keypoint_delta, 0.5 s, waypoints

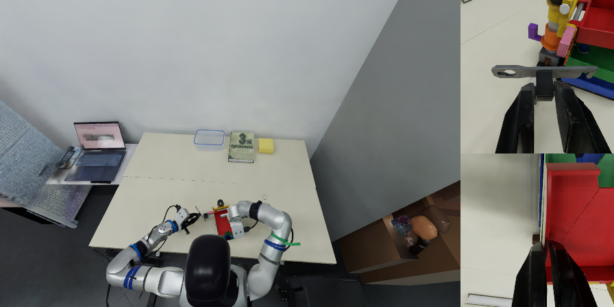R -5 898 314, -5 98 21, -97 0 -26, 2. L -182 905 328, 70 45 55, 61 1 -79, 13. Camera 1021, -2 79 62, 100 2 0

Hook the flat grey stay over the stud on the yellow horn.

R499500500496500499504500501 L532437525488547440516546425
